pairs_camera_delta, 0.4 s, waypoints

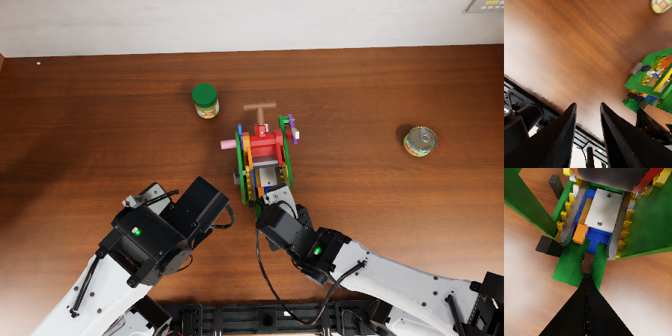R 59 112 740, -22 -20 95, 92 -37 13, 0. L -136 121 599, -14 9 99, 75 -64 17, 31. Camera 785, -1 -36 -93

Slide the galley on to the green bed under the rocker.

R: position x=-8 y=-15 z=+3 rotation rx=-0.3 ry=-0.6 rz=-0.6 | L: position x=+0 y=+0 z=+0 rotation rx=+0.1 ry=-0.1 rz=+0.0 grip=+1
